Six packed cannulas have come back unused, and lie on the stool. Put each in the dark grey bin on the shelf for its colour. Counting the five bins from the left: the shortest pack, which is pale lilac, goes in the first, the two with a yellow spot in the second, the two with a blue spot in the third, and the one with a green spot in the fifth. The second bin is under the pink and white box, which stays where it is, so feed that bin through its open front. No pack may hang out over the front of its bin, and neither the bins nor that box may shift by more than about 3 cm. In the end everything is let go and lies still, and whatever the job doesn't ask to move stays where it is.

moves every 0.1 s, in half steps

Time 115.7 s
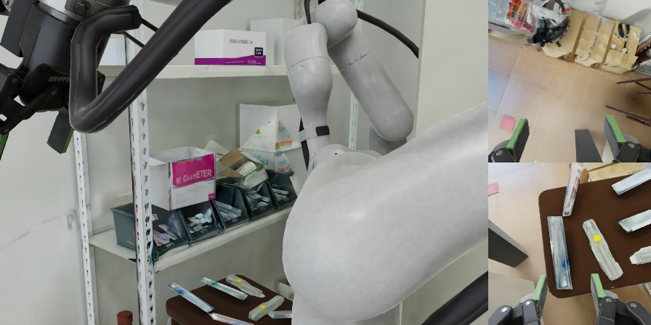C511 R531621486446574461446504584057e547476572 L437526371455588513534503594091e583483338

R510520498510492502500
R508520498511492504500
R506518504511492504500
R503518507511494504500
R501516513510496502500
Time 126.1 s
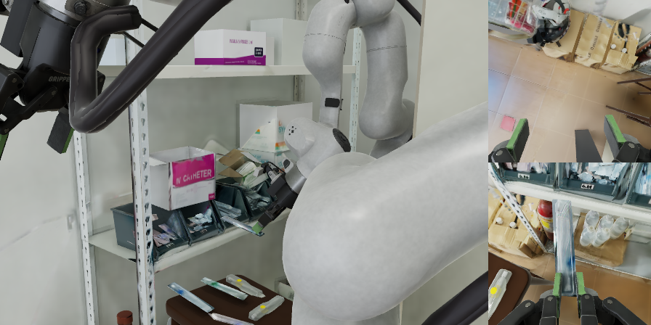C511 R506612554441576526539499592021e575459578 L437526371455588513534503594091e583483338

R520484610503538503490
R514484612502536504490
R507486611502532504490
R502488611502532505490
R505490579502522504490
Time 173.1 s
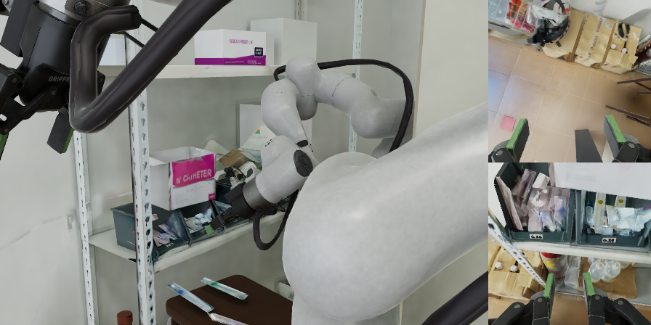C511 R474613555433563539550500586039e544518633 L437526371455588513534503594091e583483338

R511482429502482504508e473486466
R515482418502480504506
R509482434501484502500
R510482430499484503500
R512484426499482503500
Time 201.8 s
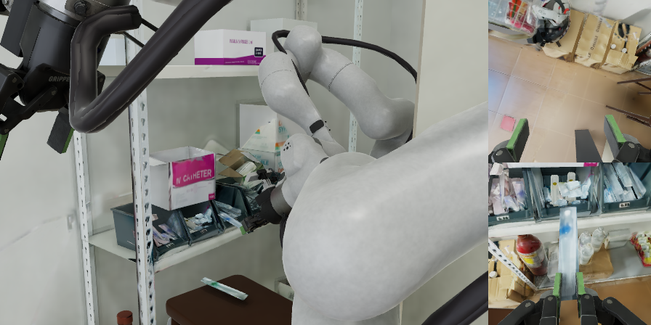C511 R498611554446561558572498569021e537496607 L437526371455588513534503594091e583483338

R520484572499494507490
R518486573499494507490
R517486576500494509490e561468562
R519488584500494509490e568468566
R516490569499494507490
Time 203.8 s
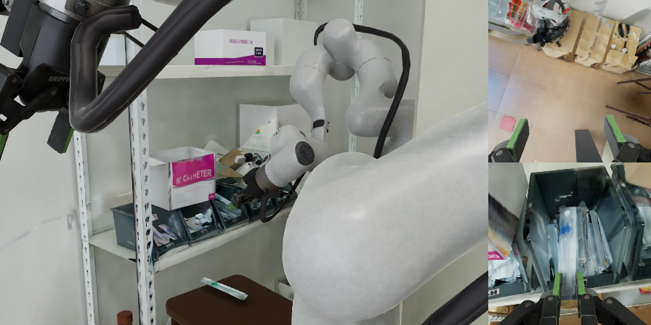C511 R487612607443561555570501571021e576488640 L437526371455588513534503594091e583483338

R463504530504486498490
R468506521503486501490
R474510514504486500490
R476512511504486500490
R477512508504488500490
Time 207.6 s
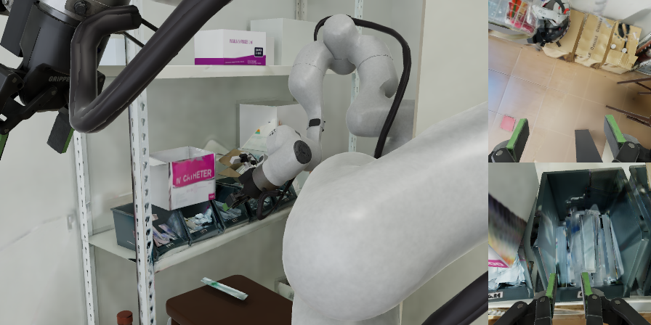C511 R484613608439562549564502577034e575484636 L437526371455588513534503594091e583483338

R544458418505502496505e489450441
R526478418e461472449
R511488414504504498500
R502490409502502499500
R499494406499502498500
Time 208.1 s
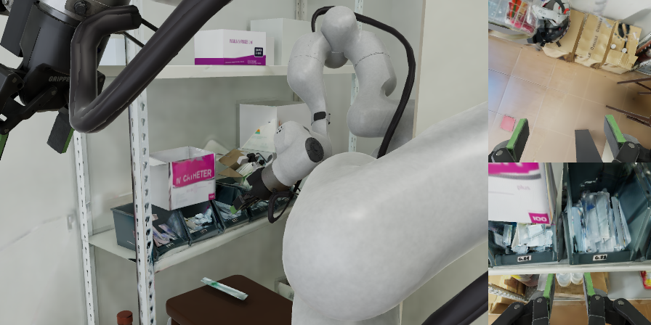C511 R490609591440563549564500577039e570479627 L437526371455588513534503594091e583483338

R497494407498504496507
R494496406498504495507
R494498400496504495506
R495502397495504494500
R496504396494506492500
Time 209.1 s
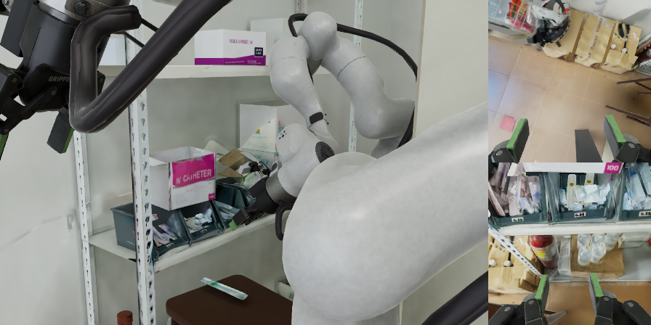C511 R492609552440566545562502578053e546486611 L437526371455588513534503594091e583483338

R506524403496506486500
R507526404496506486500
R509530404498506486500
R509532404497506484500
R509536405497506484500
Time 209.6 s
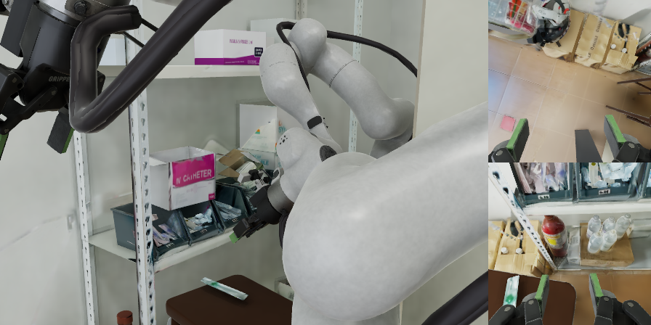C511 R493611533441569542561504579053e537492600 L437526371455588513534503594091e583483338

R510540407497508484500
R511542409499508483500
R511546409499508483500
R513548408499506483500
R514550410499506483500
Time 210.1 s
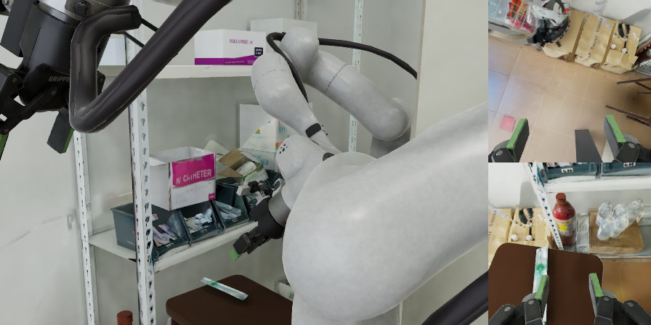C511 R494614516443572540561505579053e530499589 L437526371455588513534503594091e583483338

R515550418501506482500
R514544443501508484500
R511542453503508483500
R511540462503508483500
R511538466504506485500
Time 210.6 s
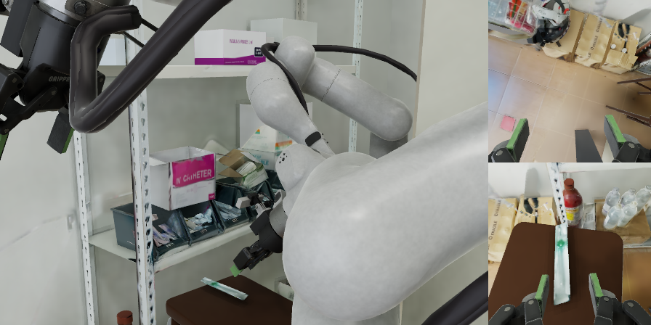C511 R495618503445575538561505579053e526506579 L437526371455588513534503594091e583483338

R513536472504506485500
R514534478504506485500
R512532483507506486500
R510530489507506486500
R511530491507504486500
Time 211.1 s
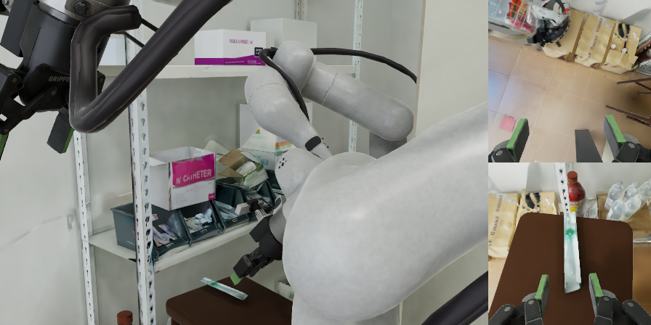C511 R495620496446576537562506578053e525509575 L437526371455588513534503594091e583483338

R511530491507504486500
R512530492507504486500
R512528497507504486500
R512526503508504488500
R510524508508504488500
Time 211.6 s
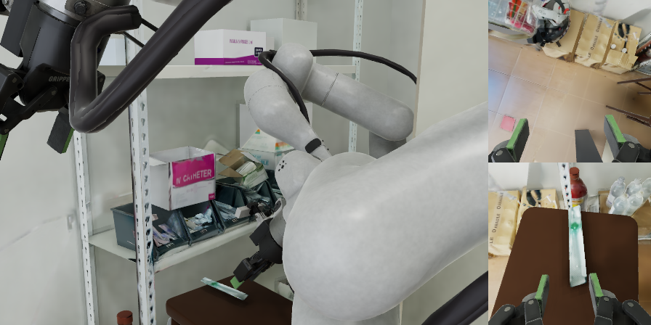C511 R496621493447577536562506578053e525511573 L437526371455588513534503594091e583483338

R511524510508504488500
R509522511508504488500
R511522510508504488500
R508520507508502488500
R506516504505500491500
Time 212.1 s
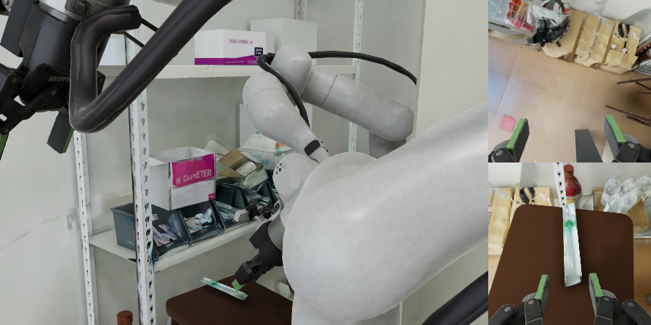C511 R497624495451578539564502577053e524513573 L437526371455588513534503594091e583483338

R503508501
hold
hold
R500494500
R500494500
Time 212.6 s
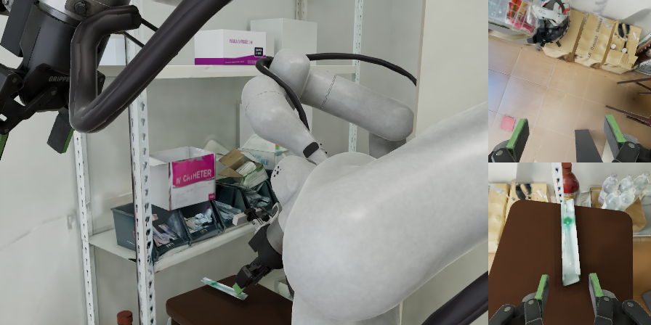C511 R497625495452578540564499577053e524515573 L437526371455588513534503594091e583483338

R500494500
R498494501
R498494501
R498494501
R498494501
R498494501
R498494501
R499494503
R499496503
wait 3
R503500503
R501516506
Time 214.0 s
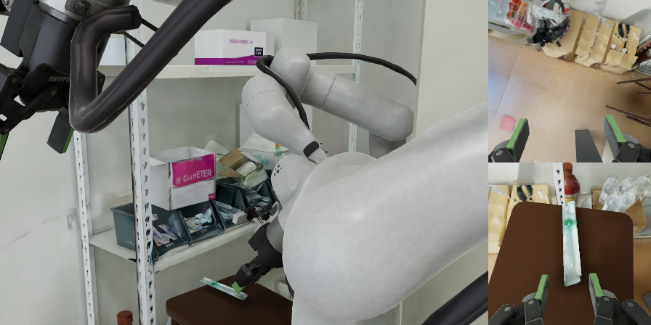C511 R497624495452578540563500577053e524514572 L437526371455588513534503594091e583483338

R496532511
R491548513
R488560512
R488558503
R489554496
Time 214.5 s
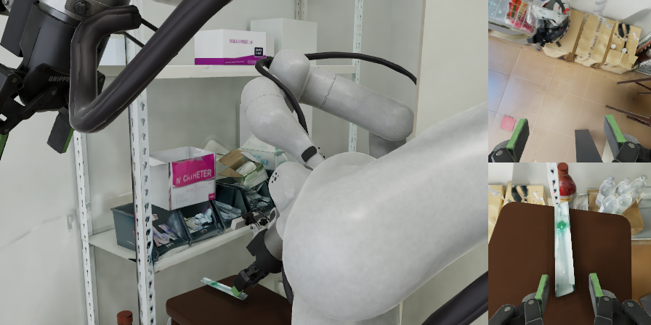C511 R496628499452577542564497577053e523515573 L437526371455588513534503594091e583483338

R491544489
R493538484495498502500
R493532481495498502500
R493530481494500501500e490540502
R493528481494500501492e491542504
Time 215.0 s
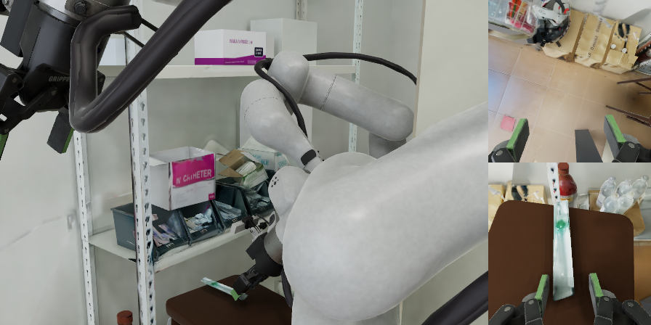C511 R495631499451577542563498578053e523516573 L437526371455588513534503594091e583483338

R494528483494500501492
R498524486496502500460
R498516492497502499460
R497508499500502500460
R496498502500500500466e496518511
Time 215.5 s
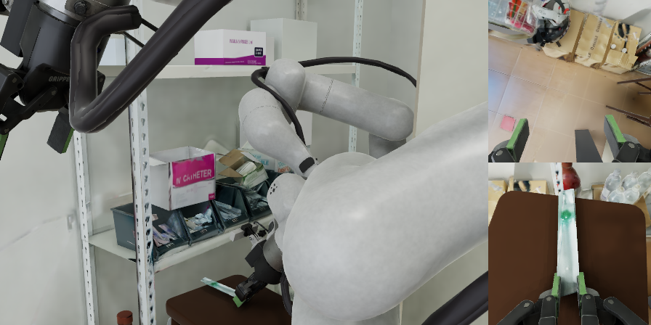C511 R495635497452578540563500578022e522521573 L437526371455588513534503594091e583483338

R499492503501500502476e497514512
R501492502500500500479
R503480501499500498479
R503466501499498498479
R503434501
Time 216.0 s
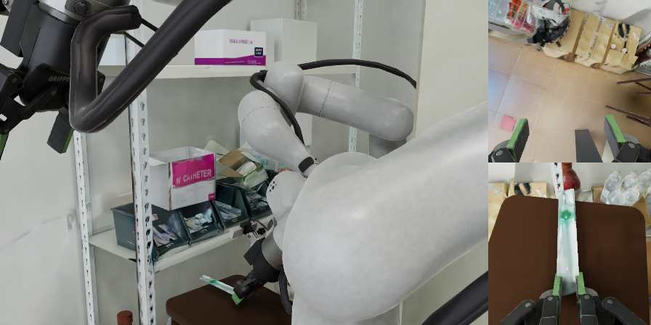C511 R494633497452578540564501577021e522523574 L437526371455588513534503594091e583483338

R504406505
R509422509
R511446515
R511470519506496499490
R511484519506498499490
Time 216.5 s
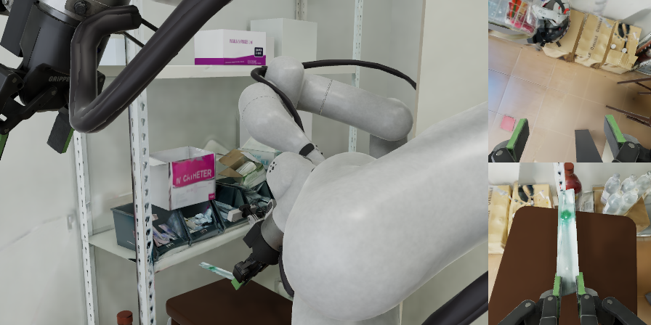C511 R494623496452579538564501577021e522520578 L437526371455588513534503594091e583483338

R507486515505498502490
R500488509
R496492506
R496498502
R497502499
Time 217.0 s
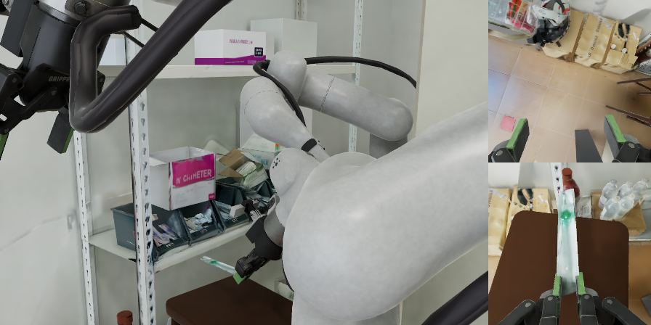C511 R495621497451578540563500578021e523516578 L437526371455588513534503594091e583483338

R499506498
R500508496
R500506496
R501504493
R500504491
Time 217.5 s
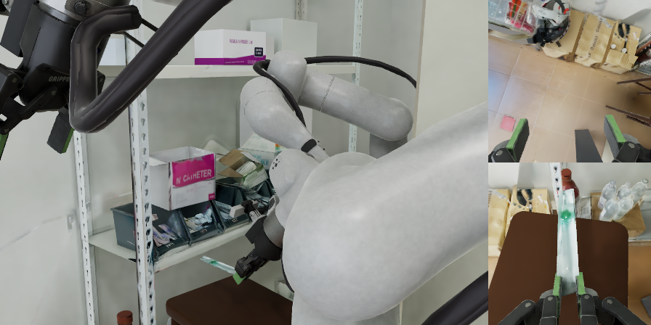C511 R495621498451577540563500578021e523516578 L437526371455588513534503594091e583483338

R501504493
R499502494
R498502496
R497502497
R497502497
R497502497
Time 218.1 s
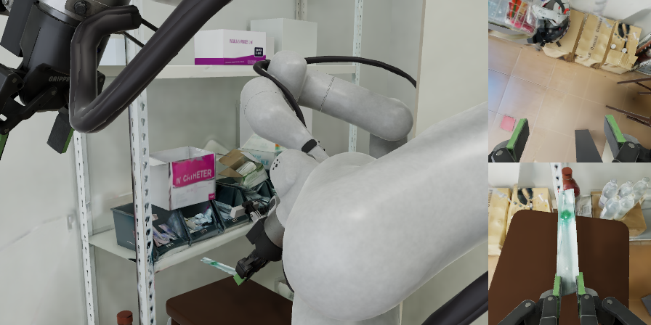C511 R495622497451578540563500578021e523516578 L437526371455588513534503594091e583483338

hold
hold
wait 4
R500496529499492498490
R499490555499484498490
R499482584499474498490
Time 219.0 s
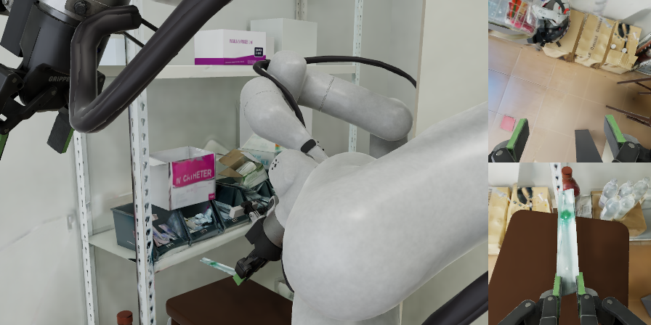C511 R495622500451578539562500579021e523515581 L437526371455588513534503594091e583483338

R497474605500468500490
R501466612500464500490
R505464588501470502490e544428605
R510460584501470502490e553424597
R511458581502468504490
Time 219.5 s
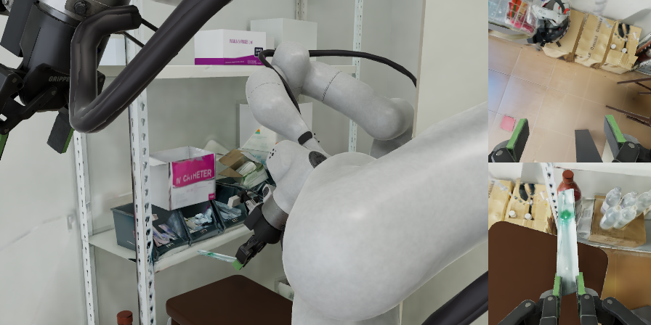C511 R494621516449580530550499587021e529508600 L437526371455588513534503594091e583483338

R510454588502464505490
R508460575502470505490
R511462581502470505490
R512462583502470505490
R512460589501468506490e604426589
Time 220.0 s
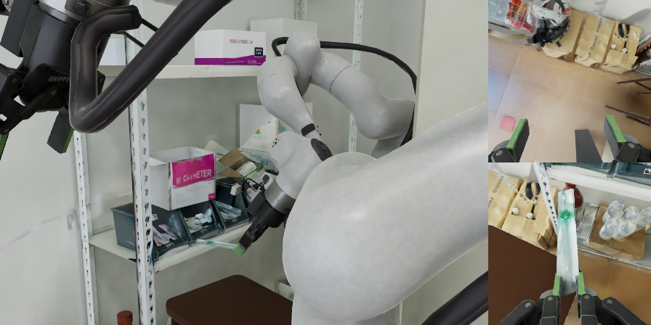C511 R494618529445581523538499593021e538500615 L437526371455588513534503594091e583483338

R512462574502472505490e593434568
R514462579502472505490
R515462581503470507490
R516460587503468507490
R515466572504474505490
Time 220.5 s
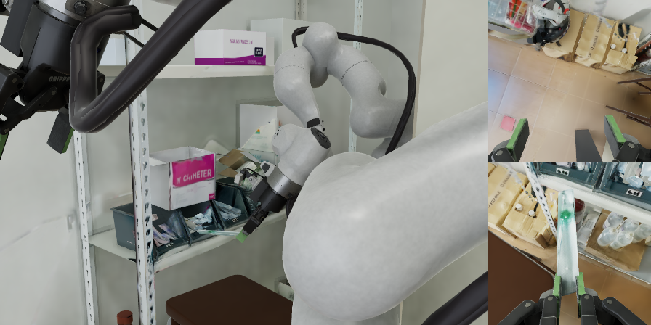C511 R494615544443581513524501597021e555492629 L437526371455588513534503594091e583483338

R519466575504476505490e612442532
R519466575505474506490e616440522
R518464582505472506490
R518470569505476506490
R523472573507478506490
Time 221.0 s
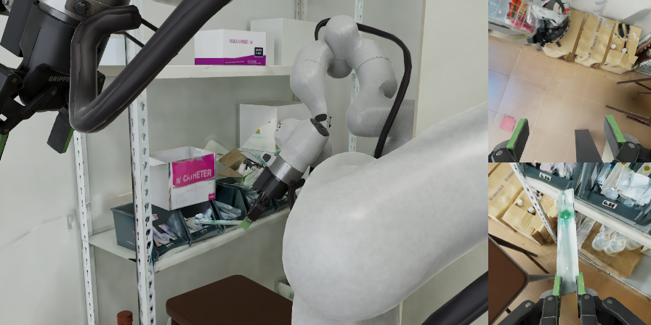C511 R496612559442582505512502599021e575486637 L437526371455588513534503594091e583483338

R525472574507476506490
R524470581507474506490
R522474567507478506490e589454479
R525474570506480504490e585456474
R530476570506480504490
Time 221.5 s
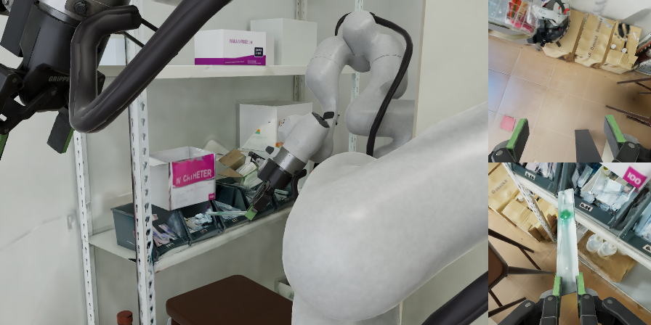C511 R500609575442581498501503600021e593481638 L437526371455588513534503594091e583483338

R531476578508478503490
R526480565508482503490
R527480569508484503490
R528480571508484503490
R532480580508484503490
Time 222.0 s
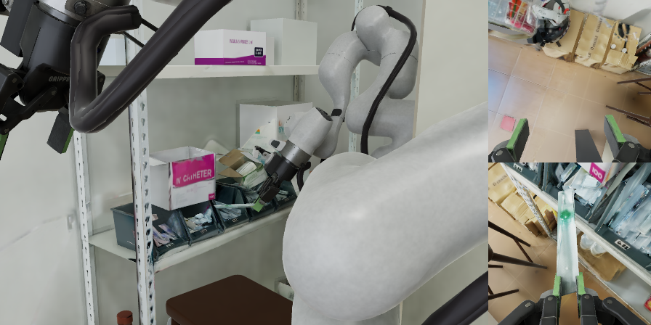C511 R506607588442582494493503600021e606477635 L437526371455588513534503594091e583483338

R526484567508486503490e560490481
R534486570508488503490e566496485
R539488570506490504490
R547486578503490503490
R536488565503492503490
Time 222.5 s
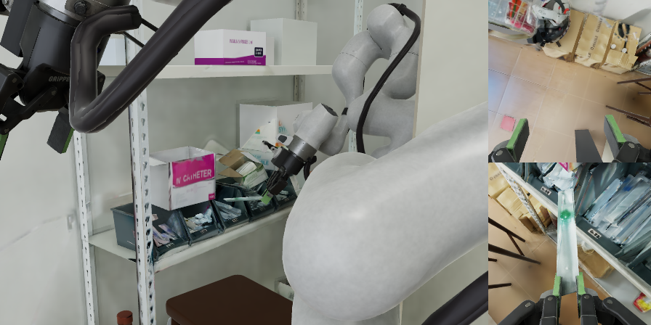C511 R513605601442581493490502599021e617476632 L437526371455588513534503594091e583483338

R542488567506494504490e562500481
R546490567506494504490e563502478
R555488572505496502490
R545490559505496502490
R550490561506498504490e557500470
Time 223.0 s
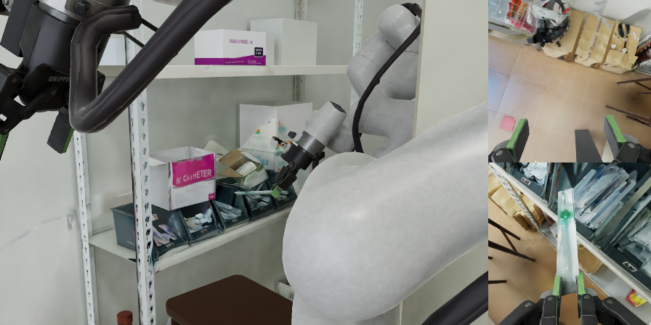C511 R521604614441581493491502600021e627476629 L437526371455588513534503594091e583483338

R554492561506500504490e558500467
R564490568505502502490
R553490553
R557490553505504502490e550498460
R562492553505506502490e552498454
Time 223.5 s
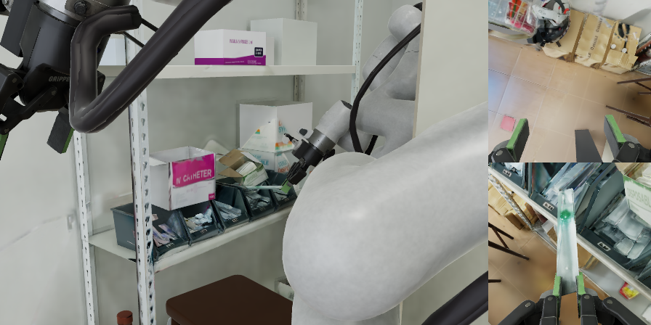C511 R530603625440580496496502600021e635476623 L437526371455588513534503594091e583483338

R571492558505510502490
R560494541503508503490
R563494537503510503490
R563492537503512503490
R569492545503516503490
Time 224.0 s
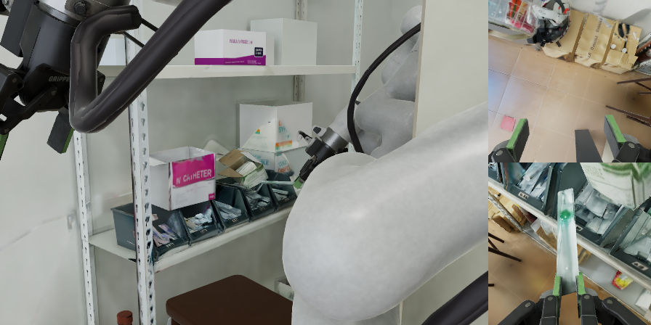C511 R542602636438579503507501600021e644477616 L437526371455588513534503594091e583483338

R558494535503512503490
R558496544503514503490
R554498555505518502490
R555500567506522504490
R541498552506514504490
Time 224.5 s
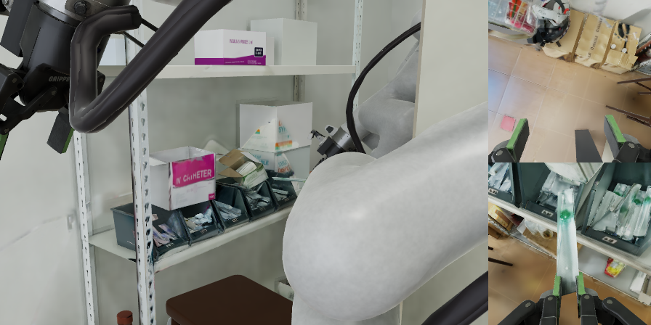C511 R553603646439579512522502598021e649478610 L437526371455588513534503594091e583483338

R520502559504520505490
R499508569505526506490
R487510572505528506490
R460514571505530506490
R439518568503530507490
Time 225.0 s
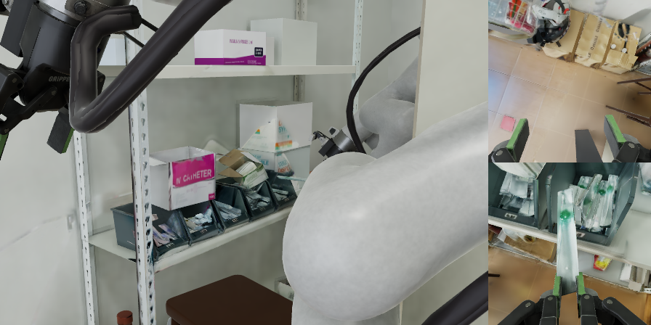C511 R556606658443579524538500593021e655483611 L437526371455588513534503594091e583483338

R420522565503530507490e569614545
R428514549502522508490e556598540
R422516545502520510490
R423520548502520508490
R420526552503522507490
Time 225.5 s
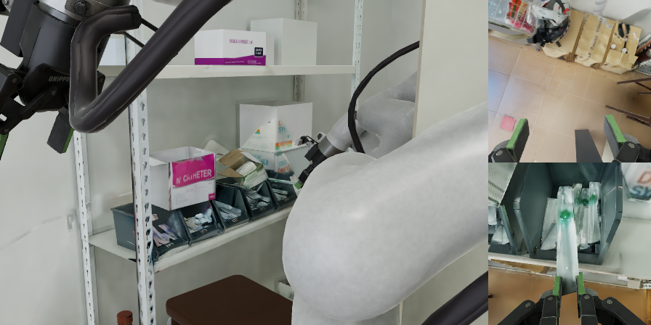C511 R547611666447579532550499586021e661496618 L437526371455588513534503594091e583483338

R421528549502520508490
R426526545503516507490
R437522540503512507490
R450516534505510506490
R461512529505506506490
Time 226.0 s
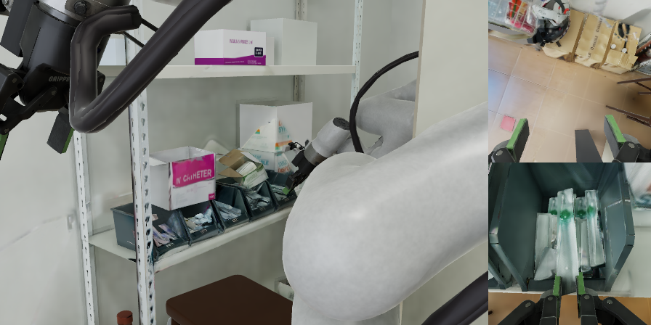C511 R536618673450579536559501581021e661510629 L437526371455588513534503594091e583483338

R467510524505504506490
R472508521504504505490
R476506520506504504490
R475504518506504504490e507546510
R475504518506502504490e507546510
